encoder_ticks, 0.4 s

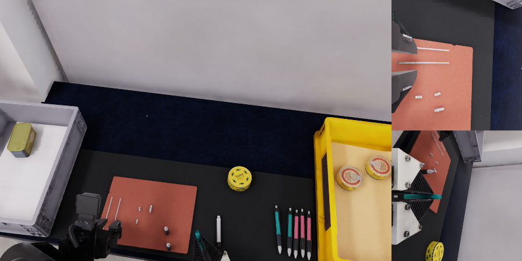R joints 0 -20 59 -63 -20 -33 -19, 422 14 88, 85 47 -24, 49 -87 0, 10. L joints -19 48 -63 -88 74 8 37, 451 271 44, 64 3 -77, 4 -100 0, 25. Camera 167 -16 1001, 54 9 -83, 16 -99 0
2044,1815,2724,1328,1824,1678,1828,10,1828,2594,1335,1045,2893,2136,2467,25

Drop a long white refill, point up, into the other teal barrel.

2044,1815,2724,1328,1824,1678,1828,0,1830,2580,1332,1066,2887,2127,2463,12
